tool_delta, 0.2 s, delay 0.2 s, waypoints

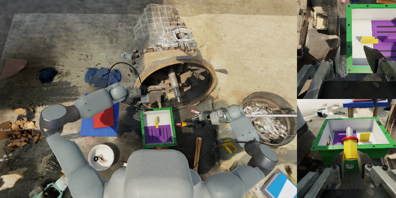R 206 1370 391, -91 40 -8, -10 -1 100, 24. L -11 1343 493, 54 84 4, 10 -1 -100, 46. Camera 1583, -1 93 38, 100 1 0

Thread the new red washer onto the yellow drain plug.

R474499501500500500476 L501497500500500501501
